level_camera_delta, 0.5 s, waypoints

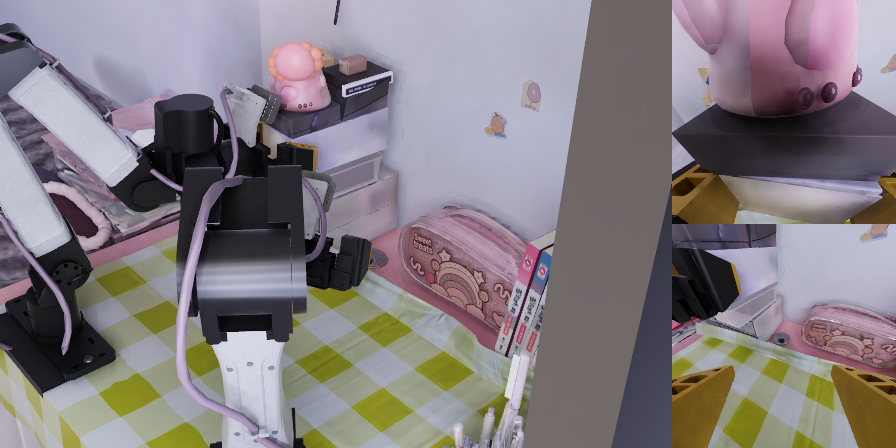R -20 598 937, 39 33 86, 91 0 -41, 94. L -60 549 1120, 77 6 64, 64 1 -77, 76. Camera 739, 0 52 85, 100 0 0

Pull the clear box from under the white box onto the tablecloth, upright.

R500500500500499502500 L487454491502500497479
